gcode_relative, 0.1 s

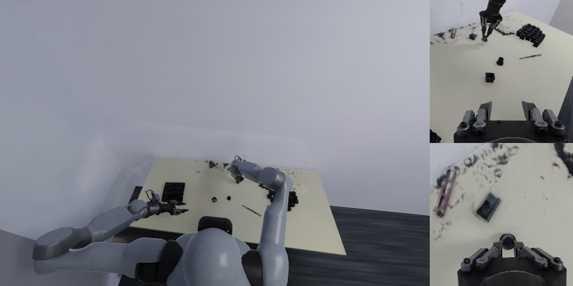R 616 -155 45, 20 -13 -97, -57 -82 -1, 18. L 326 189 161, 32 -77 -55, -81 -52 25, 50. Camera -71 4 1266, 65 4 -76, 9 -99 3

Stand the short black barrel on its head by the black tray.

T1 G91 G1 X0.7 Y-1.8 Z-2.2 A0.0 B0.0 C0.0 S10.8
T2 G91 G1 X0.0 Y0.9 Z0.3 A0.4 B-0.4 C-0.1 S50.4
